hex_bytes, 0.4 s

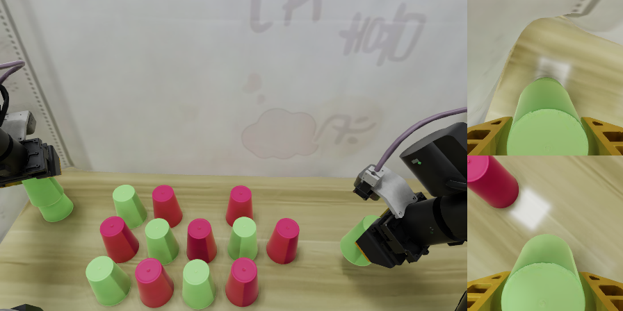R 237 421 244, -30 89 33, 76 1 65, 47. L -367 423 362, -14 91 38, 94 0 33, 48. Camera 544, 2 71 71, 100 -2 0

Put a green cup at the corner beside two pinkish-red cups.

89A6168508CF81365D9DE8008008008008008009BB
